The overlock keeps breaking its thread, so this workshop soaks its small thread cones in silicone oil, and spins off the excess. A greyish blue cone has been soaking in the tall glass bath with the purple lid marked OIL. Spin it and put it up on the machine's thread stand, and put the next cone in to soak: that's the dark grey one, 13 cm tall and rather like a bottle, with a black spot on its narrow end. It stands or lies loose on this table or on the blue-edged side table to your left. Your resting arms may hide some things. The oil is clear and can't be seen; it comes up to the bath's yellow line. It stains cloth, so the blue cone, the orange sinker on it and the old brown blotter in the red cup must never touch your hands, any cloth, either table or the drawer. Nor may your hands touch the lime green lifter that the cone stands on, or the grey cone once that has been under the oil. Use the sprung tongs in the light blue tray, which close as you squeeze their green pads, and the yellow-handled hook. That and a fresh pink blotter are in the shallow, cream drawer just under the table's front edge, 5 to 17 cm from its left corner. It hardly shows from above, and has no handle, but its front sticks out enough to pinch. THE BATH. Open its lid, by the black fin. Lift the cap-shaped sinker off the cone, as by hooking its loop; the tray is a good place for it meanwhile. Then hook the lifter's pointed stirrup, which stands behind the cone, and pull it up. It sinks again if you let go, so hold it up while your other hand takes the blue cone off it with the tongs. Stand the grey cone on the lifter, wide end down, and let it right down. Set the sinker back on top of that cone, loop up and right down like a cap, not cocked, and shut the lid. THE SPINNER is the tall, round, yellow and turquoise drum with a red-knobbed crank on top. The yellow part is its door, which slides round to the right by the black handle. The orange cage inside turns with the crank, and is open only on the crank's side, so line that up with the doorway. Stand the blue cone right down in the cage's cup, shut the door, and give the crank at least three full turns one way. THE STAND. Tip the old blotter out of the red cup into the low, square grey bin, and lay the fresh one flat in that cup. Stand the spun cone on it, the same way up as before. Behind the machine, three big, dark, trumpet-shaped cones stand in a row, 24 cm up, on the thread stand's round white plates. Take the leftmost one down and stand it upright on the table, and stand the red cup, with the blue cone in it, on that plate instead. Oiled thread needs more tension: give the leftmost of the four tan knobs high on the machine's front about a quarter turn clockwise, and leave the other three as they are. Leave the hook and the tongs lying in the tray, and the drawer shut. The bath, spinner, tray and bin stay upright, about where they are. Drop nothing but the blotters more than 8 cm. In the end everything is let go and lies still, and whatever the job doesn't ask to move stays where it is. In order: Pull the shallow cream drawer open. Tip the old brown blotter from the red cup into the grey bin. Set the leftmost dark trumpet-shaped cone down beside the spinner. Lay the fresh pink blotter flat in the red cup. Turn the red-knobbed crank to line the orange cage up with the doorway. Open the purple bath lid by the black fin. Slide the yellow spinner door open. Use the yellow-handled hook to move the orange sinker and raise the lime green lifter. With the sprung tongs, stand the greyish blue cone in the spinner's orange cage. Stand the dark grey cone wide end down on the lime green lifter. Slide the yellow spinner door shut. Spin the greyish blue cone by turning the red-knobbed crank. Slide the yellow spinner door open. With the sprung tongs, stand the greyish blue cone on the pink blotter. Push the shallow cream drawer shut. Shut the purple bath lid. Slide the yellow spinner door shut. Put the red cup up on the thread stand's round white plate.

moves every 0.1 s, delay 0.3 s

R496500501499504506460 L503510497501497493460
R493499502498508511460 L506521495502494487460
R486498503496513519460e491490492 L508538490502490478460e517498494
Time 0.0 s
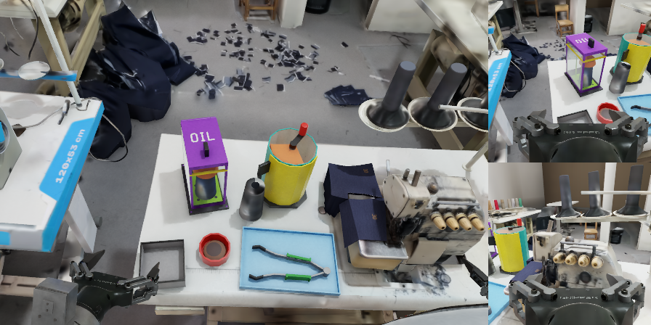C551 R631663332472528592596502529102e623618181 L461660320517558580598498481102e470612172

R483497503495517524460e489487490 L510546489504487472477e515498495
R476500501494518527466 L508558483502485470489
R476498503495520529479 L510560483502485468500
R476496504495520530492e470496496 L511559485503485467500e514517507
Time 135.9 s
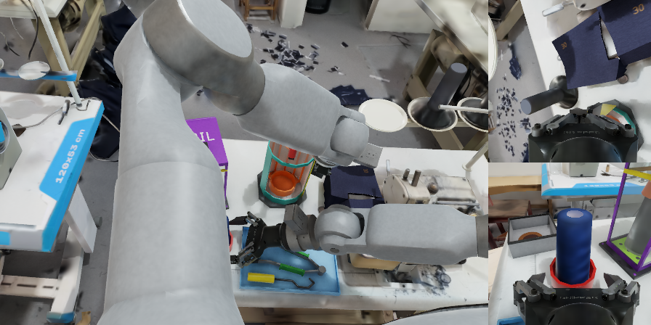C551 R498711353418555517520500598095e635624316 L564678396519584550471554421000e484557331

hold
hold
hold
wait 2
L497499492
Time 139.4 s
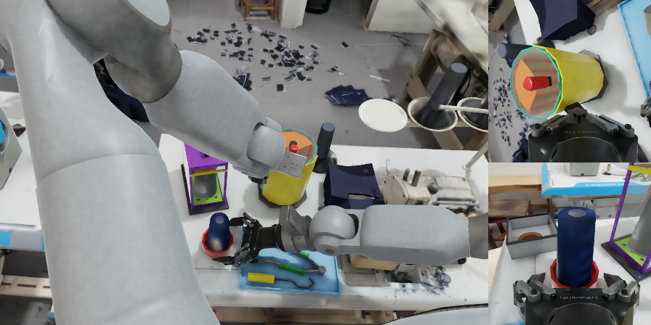C551 R497712353418555517520500598095e633625316 L527678388519584550471554421000e465541322

R501500500500500500460 L502473489
R501500500500500500460 L491461489501495495500
R500500500500500500460 L480456486501491490500
R500487500 L467455483502488486500e444482454
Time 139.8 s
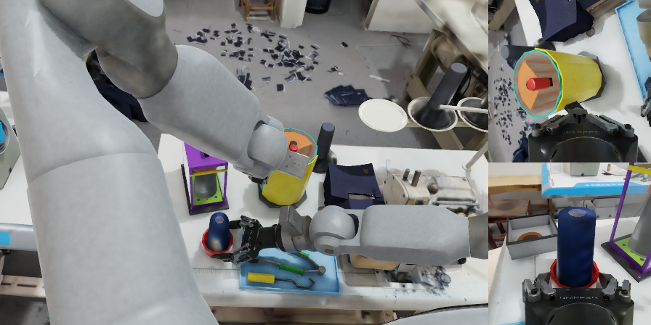C551 R497712353418555517520500598078e633625316 L527673385519584551471554421000e462538319

R501474500 L461455483503485482500e436490443
R503463503500502501490 L455460481502483480500
R506460504501504502490 L454461482501483479500
R522458505501511502490e534495483 L450468483500482476500
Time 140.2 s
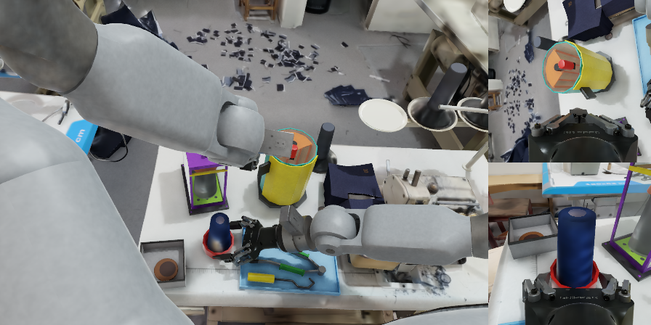C551 R497710352419556516520500598078e634624316 L516654381524578557493560420000e445530303

R535457506500518501490e543498472 L447474485500480473500
R544456508499521502490 L442484486499479470500e445619387
R546454509500521502490 L443486488499480468500e499479445
R549455515500521501490 L469493494499487478500e528418500
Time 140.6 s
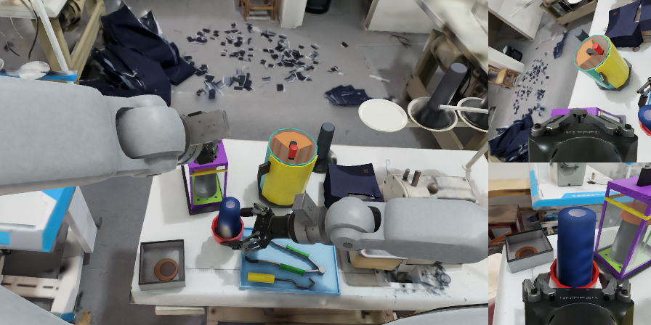C551 R505696356422556527532499595078e645620313 L494638375531568567534558426000e420535272

R548455515500519502490 L463492501500490494500e528426509
R548455518501519502490e527494470 L480501500500496501500
R550457519501519501490e523495472 L500501498
R549457519500520501490 L501502498
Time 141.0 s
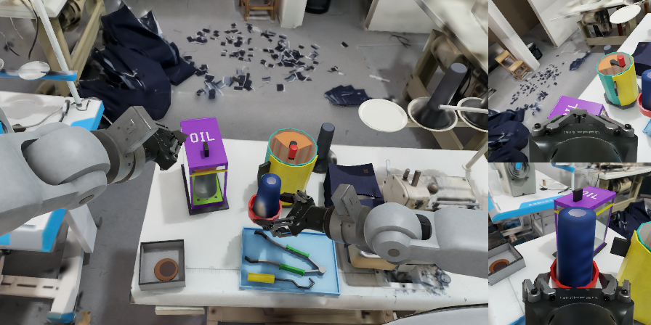C551 R526680362434556550560500580078e661617302 L479633372538557573564541435000e415537252

R550457521501520501490 L502502497
R549459524502519501490 L502502498
R550462527501519500490 L501501499
R550467533501520501490
